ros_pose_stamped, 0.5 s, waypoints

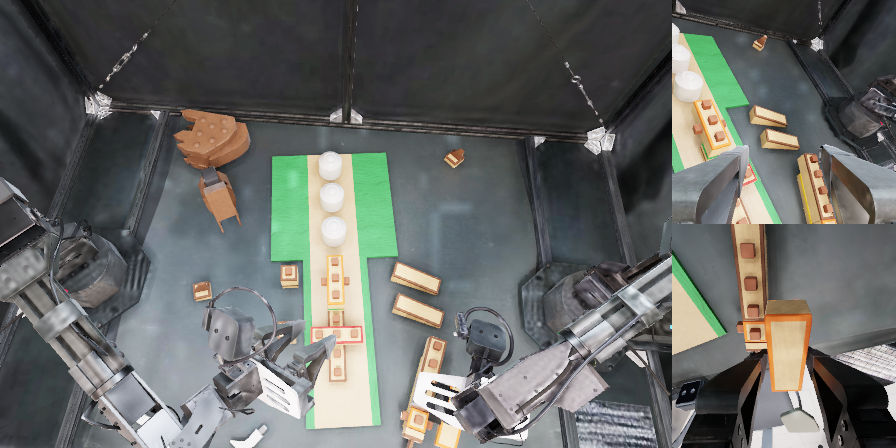R -207 -201 124, 1 -2 -100, -25 -97 2, 31. L -125 16 240, 70 -59 -39, -40 -79 47, 50. Camera -260 -17 867, 44 2 -90, 8 -100 1
right_pose: {position: {x: -0.2069, y: -0.2007, z: 0.1235}, orientation: {x: 0.992, y: -0.124, z: 0.005, w: 0.010}}
right_gripper: {position: 0.0311}
left_pose: {position: {x: -0.1249, y: 0.0158, z: 0.2398}, orientation: {x: 0.832, y: -0.067, z: 0.449, w: 0.320}}
left_gripper: {position: 0.0498}

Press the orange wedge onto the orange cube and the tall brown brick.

right_pose: {position: {x: -0.1986, y: -0.1783, z: 0.1157}, orientation: {x: 0.991, y: -0.137, z: -0.006, w: -0.001}}
right_gripper: {position: 0.0000}
left_pose: {position: {x: -0.1249, y: 0.0158, z: 0.2399}, orientation: {x: 0.832, y: -0.067, z: 0.449, w: 0.321}}
left_gripper: {position: 0.0496}
